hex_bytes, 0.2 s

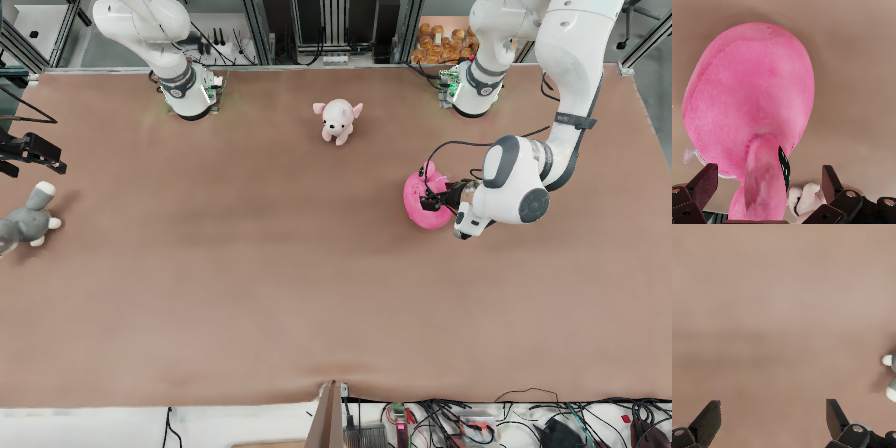R -576 565 317, -1 100 4, -100 -1 -9, 83. L 271 887 420, -31 82 48, -87 -3 -50, 83. Camera 1056, -1 94 34, 100 1 0

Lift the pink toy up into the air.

8008008008008008000007FA803801800800800000
